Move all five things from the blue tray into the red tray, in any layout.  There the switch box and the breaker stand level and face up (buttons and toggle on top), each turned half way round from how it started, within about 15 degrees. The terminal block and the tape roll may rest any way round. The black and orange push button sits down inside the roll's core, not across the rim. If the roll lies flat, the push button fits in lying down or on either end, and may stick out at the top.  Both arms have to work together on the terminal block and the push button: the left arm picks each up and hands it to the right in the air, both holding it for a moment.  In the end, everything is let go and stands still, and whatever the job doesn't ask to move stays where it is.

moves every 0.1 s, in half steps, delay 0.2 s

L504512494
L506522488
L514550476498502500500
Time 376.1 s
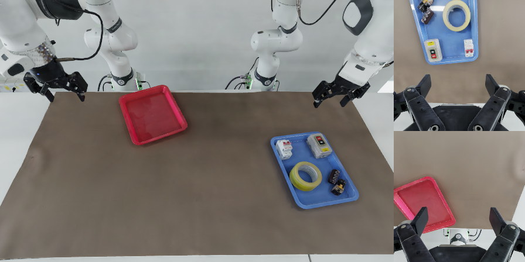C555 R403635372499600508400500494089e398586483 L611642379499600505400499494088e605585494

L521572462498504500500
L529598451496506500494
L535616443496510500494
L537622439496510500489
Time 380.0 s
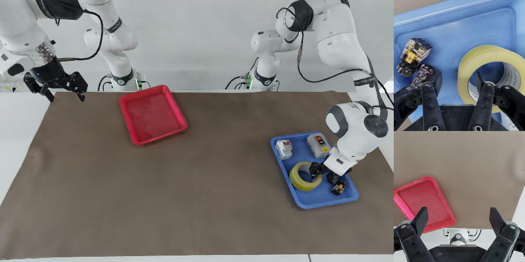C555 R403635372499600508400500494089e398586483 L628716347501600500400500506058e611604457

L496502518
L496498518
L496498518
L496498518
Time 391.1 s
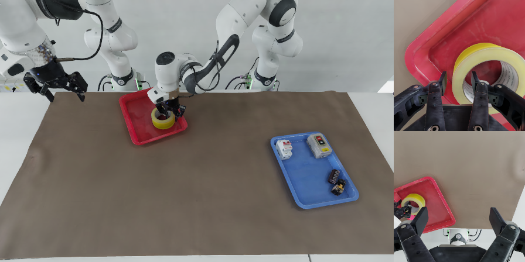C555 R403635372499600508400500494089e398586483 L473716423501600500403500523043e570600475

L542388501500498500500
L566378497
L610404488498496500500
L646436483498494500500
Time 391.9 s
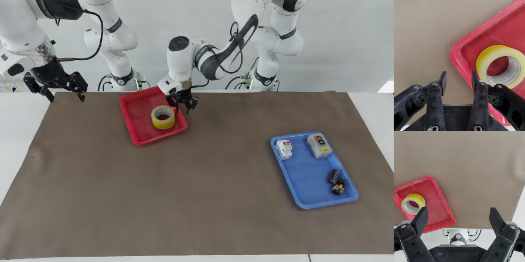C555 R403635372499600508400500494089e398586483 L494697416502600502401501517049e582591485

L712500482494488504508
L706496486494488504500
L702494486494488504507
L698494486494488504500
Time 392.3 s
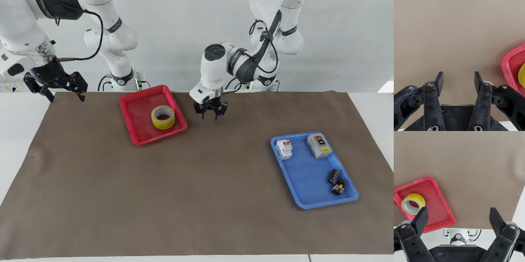C555 R403635372499600508400500494089e398586483 L524698409502600503400502509058e591586494

L694494486494488506507
L690496486494488506500
L688498486494490506508
L684498486494490506500
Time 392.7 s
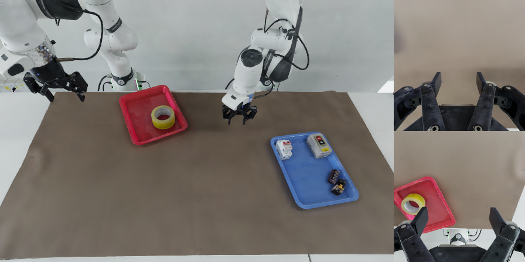C555 R403635372499600508400500494089e398586483 L554699403503600503400503502065e597584501

L682498486494490506507
L682496484492490504500
L682496482492490504507
L680498482492490502500
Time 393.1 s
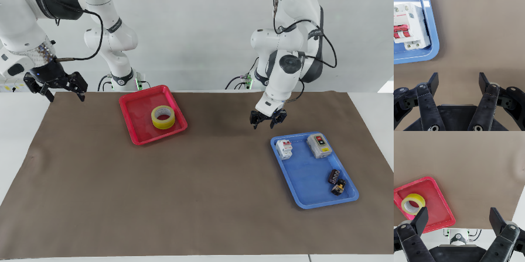C555 R403635372499600508400500494089e398586483 L582699398501600503400501494072e601583503

L682498480494490500507
L681500476494492500500
L679502470496492498507
L677506462496492498500
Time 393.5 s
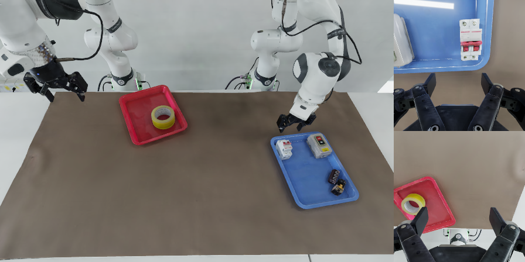C555 R403635372499600508400500494089e398586483 L609699395499600502401500487079e605584502

L661510459498494498507
L645512459498494498500
L601510468498498498505
L560508477
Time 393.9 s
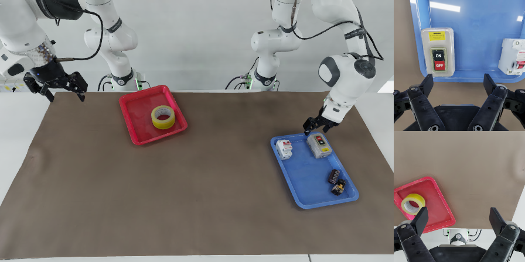C555 R403635372499600508400500494089e398586483 L635699390500600501402500480086e608584497

L526504487
L508498494
L506496498
L504496500
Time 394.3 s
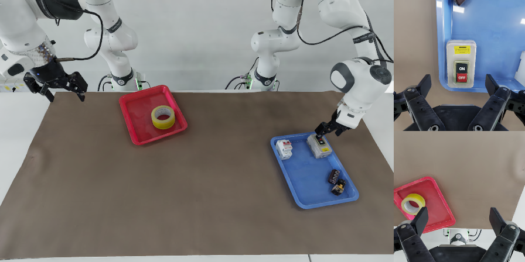C555 R403635372499600508400500494089e398586483 L642701387500600501402501479088e610586492

L504496502
L502496502
hold
L494498500
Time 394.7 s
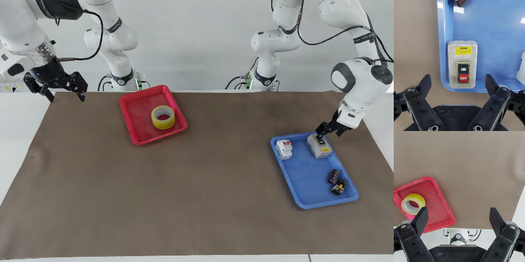C555 R403635372499600508400500494089e398586483 L643700387501600501402501481088e610586491

L492498502
L494498502
L496498504
L498498504
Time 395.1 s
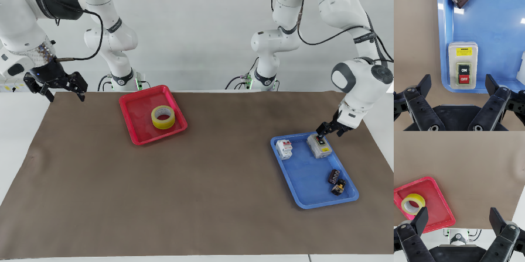C555 R403635372499600508400500494089e398586483 L642700387501600500402501481088e610586491

L498498506
L498498506
L498498506
L498500506
L498500504
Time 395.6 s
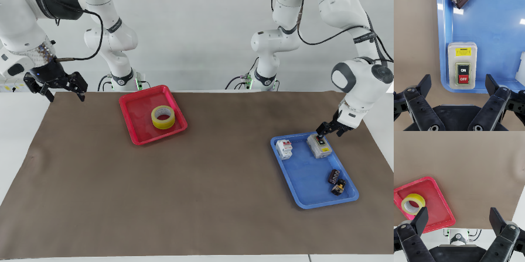C555 R403635372499600508400500494089e398586483 L642700387500600500402500481088e610586492

hold
hold
hold
hold
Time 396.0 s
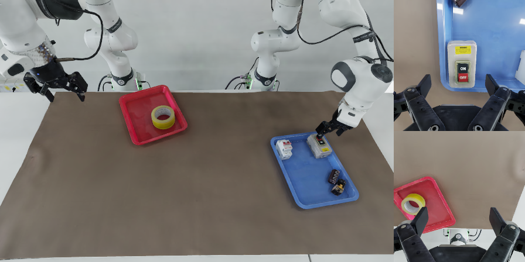C555 R403635372499600508400500494089e398586483 L642700388500600500402500481088e610585492

hold
L500510498
L500520496
L502540494
L502556492
L504572492
L504582490
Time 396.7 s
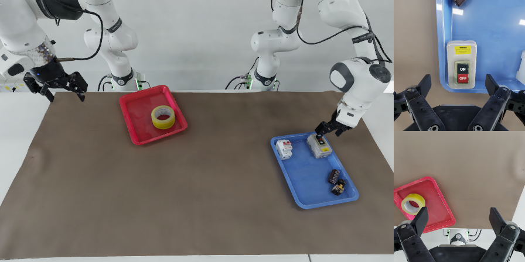C555 R403635372499600508400500494089e398586483 L642702388500600499402500481088e610586492

L506578488
L506566486
L506546488
L504528490
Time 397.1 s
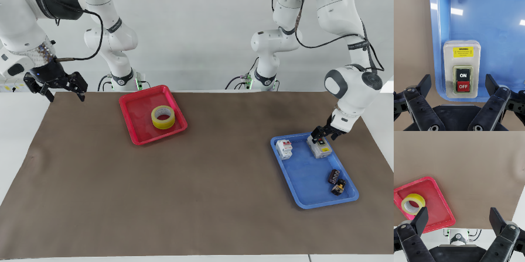C555 R403635372499600508400500494089e398586483 L642712388500600499402500481088e610587488

L502518492
L502512494
L502512494
L502512494
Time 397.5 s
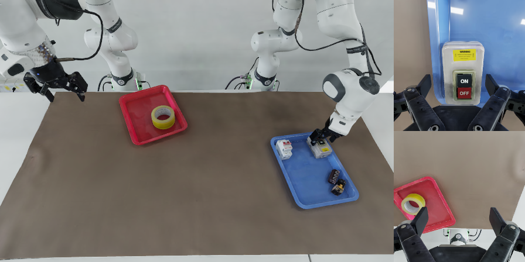C555 R403635372499600508400500494089e398586483 L642714388500600499402500481088e610587486

L502512492
L502512492
L502512492
L502512492
L502508492502500500460
L502504492502500500460
L502500492500500500460
L502496494500500500460
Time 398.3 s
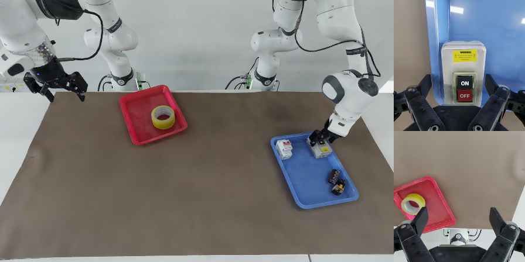C555 R403635372499600508400500494089e398586483 L642716388500600500402500481070e611588485

L506496500502498500460
L506496500502498500460
L506496500502498500460
L506496500
